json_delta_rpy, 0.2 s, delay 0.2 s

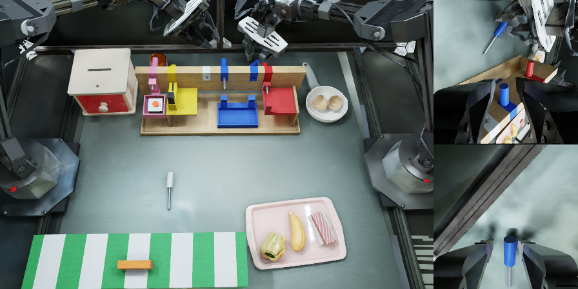R 369 -108 14, -1 5 -100, -73 -69 -3, 31. L 326 23 144, -12 -73 -67, -1 -68 73, 24. Camera -289 26 770, 44 -1 -90, -2 -100 1

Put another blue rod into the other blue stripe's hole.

{"right": {"position": {"x": 4.6, "y": 3.4, "z": 5.7}, "rotation": {"roll": 0.2, "pitch": -0.3, "yaw": -0.3}, "grip": 0.44}, "left": {"grip": 0.36}}
